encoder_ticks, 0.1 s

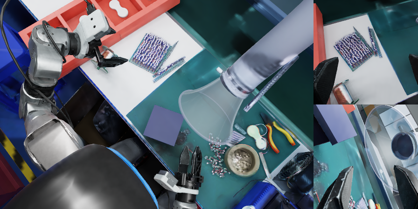R joints 18 -17 21 -5 -64 -31 -17, 204 -28 96, 77 64 1, 29 -36 89, 47. L joints 2 49 50 -40 0 81 -80, 230 287 203, 75 -29 -60, -35 -94 2, 82. Camera 105 1 739, 17 19 -97, 74 -67 0
2257,1860,2287,1993,1315,1696,1857,47,2065,2606,2614,1591,2047,2966,1138,82

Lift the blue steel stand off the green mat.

2187,1844,2310,2054,1200,1692,1788,41,2065,2606,2614,1591,2047,2966,1138,82
